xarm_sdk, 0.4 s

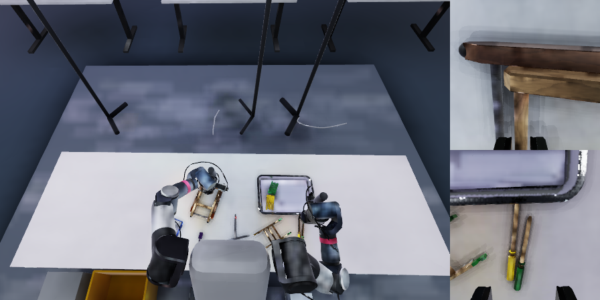R 238 -416 164, 10 -4 -99, -3 -100 4, 45. L 472 115 31, 22 -9 -97, -93 29 -23, 10. Camera -103 4 1400, 53 2 -85, 2 -100 -1
right.set_servo_cartesian([237.5, -416.0, 164.0, 177.6, -6.0, -1.3])
right.set_gripper_position(850)
left.set_servo_cartesian([471.5, 115.0, 31.1, -166.5, -1.2, -107.4])
left.set_gripper_position(184)

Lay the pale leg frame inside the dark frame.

left.set_servo_cartesian([471.7, 116.0, 27.3, -166.3, -0.6, -107.2])
left.set_gripper_position(0)
